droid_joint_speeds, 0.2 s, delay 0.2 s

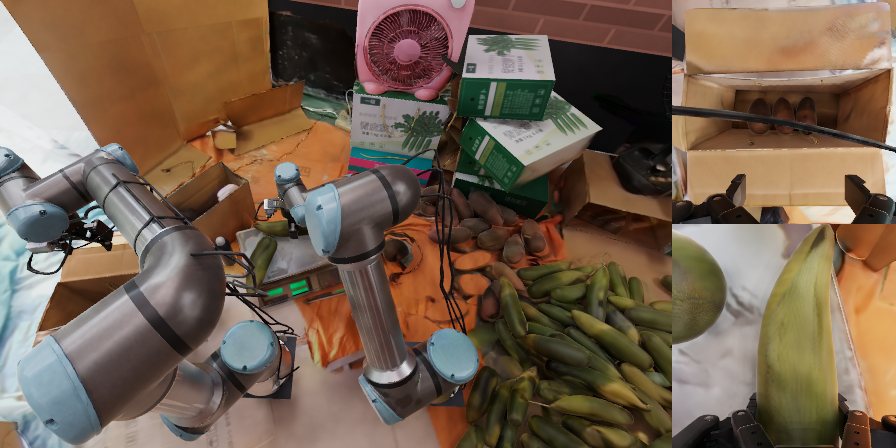R joints 119 -50 99 -140 -90 113, 485 196 114, 0 0 -100, 99 11 0, 63. L joints 138 -93 106 -103 -90 38, 209 652 421, -1 0 -100, -18 98 0, 88. Camera -195 43 1211, 54 0 -84, 4 -100 2

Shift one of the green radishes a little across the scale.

[0.00, -0.33, -0.09, 0.42, 0.00, -0.02, 0.73, 0.00, 0.00, 0.00, 0.00, 0.00, 0.00, 0.00]
